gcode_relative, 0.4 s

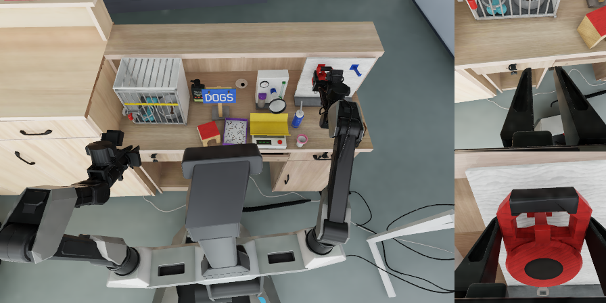R 612 -475 218, 99 -11 -1, -11 -99 -5, 66. L 315 266 265, 82 -18 -55, -19 -98 4, 19. Camera -109 -16 997, 46 -3 -89, -10 -100 -2

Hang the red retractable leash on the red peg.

T1 G91 G1 X16.8 Y-2.0 Z-6.9 A0.0 B0.0 C0.0 S24.9
T2 G91 G1 X0.0 Y0.0 Z0.0 A0.0 B0.0 C0.0 S19.9
